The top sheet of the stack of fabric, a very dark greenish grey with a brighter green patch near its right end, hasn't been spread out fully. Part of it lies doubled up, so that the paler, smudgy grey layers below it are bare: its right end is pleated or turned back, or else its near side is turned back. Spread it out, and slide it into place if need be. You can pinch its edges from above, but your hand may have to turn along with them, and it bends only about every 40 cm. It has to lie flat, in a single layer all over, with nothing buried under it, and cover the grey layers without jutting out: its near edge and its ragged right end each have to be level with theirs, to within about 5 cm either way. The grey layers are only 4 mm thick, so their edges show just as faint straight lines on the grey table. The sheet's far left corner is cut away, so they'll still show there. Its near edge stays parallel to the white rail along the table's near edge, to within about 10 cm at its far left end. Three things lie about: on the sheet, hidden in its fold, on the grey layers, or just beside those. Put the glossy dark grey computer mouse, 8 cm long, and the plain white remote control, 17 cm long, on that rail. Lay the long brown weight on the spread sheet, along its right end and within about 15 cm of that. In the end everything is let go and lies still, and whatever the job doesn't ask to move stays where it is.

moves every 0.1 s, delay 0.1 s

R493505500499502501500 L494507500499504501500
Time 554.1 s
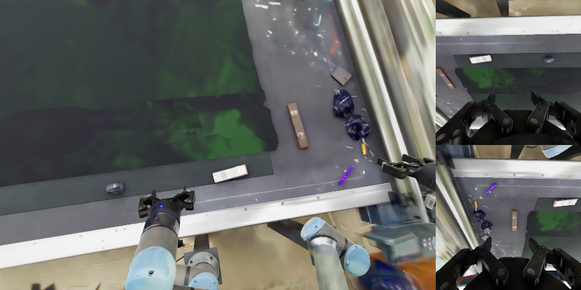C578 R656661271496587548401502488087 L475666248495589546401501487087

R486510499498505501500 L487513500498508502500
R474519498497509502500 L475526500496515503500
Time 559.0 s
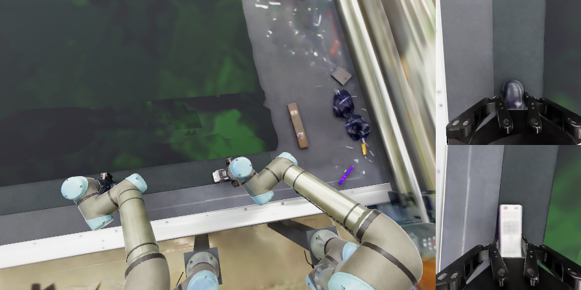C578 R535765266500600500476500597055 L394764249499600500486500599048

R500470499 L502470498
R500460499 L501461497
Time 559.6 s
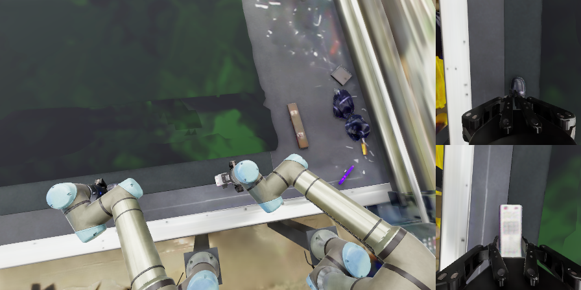C578 R537747258500600499478501598055 L395746241500600500486500599003

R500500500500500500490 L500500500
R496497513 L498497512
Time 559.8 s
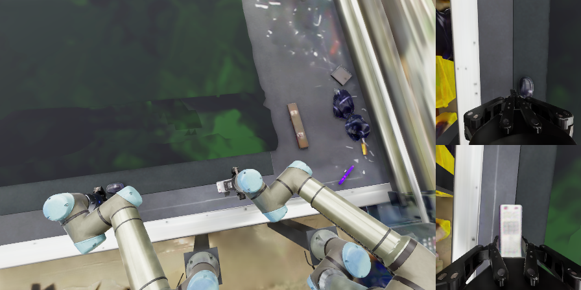C578 R538747256500600499478501598055 L395746239500600500486500599000

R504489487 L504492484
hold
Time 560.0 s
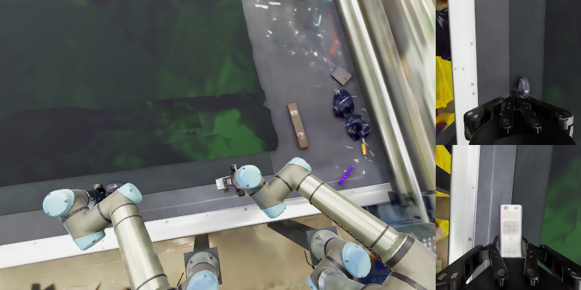C578 R538745256500600499479500598055 L395744238499600500486500599000

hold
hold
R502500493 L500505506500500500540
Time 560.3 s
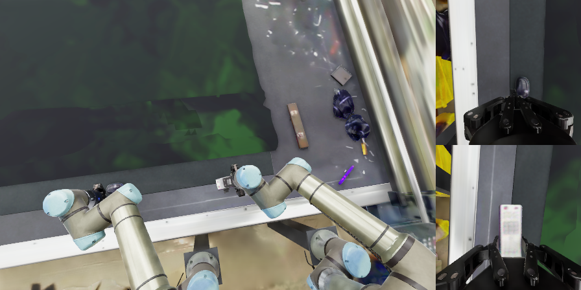C578 R538745256500600500479500598055 L395745238499600500486500599000

R504501485 L499509513500500500540
R508501470 L499513518500499500540
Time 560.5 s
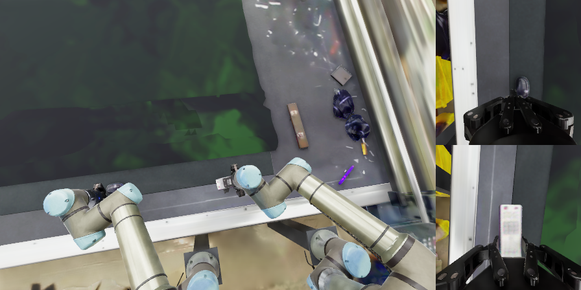C578 R538746255500600499479501598055 L395745239499600500486500599007

R509499462 L499514519500499499540
R513499449500502500490 L499517517500499499540
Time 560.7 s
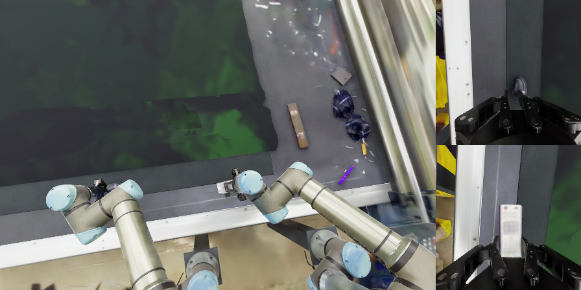C578 R540746249500600499479501598055 L395748243499600500486500599033

R515500442500504500490 L499518516500500499540
R517503435501505500490 L499521512500500500525
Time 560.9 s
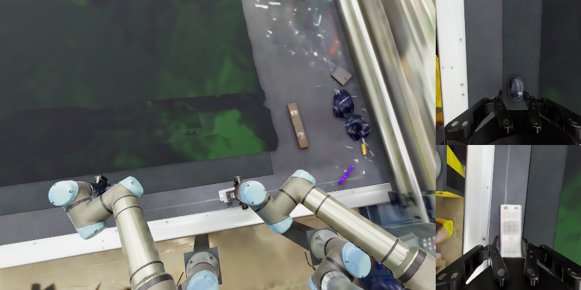C578 R542746240500600499480501598055 L395751246500600500485500599058

R517504433501504501490 L499522509500500500513
R514519443501504501490 L500524504
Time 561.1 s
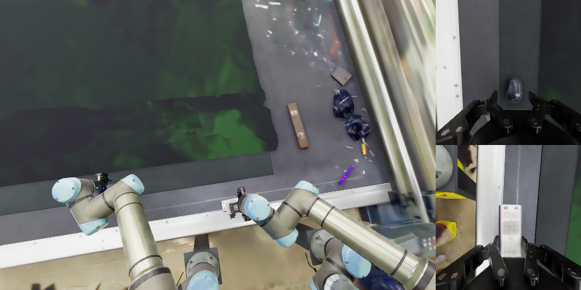C578 R545747228500600499483501599055 L395754248500600500485500599077

R512533454500504500490 L501524501
R506542474 L501522500500500500496
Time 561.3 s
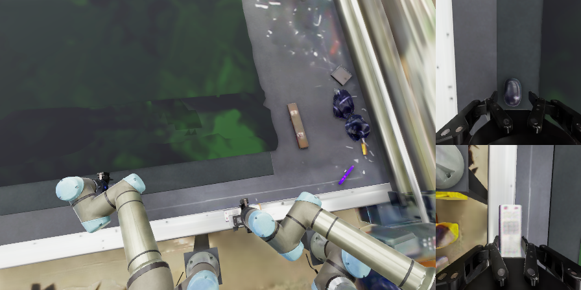C578 R547750218500600500486500599055 L395759248500600500485500599077

R503540486 L500520500
R500531498 L501513500500500500460
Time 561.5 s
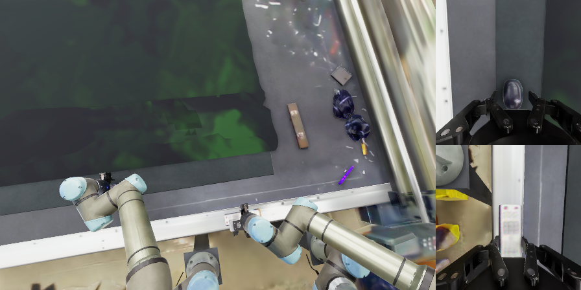C578 R548758213500600500487500599055 L395762249500600500485500599075

R501523499 L501507500499500500460
R501511500 L501502500499500500460
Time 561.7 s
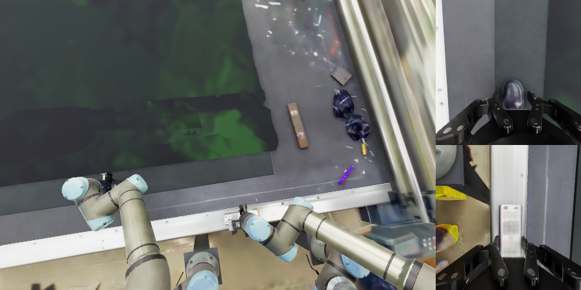C578 R548763213500600500487500599055 L395765249500600500485500599064

R501504500 L500501500500500500460
L500501500500500500460
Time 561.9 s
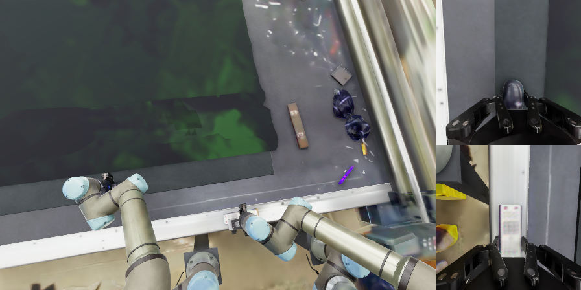C578 R548765213500600500487500599055 L395765249500600500485500599049

L500501500500500500460
L500501499500500499460
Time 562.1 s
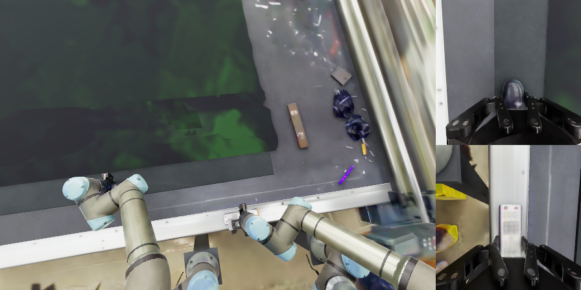C578 R548765213500600500487500599055 L395765249500600500485500599049

hold
hold
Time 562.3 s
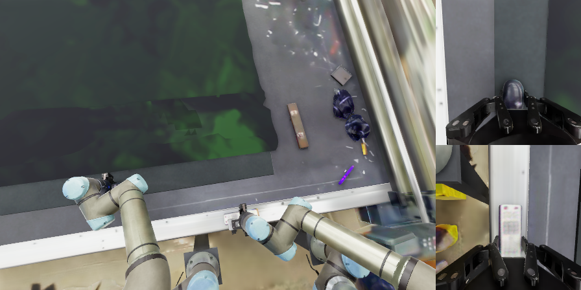C578 R548765213500600500487500599055 L395765249500600500485500599049

hold
hold
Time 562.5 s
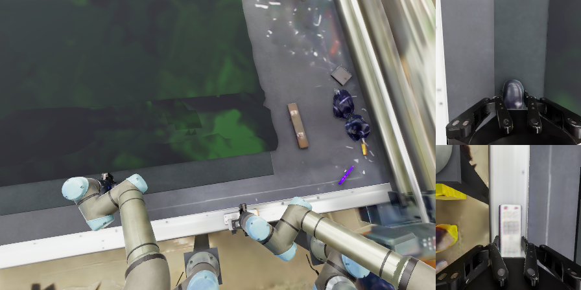C578 R548765213500600500487500599055 L395765249500600500485500599049

L500493499
L500485499
L500469498
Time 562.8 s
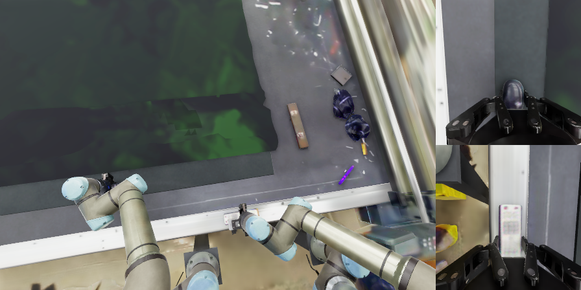C578 R548765213500600500487500599055 L395764248501600500485500599049

L500459498
L502454481
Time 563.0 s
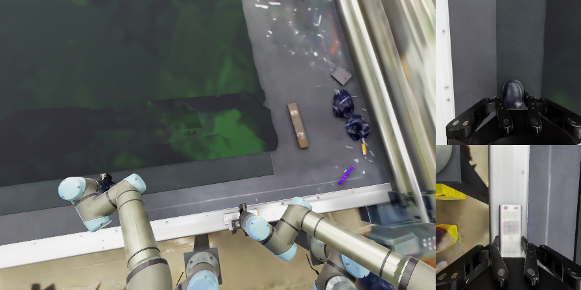C578 R548765213500600500487500599055 L395759248501600500485500599049

L504455466
L508471445
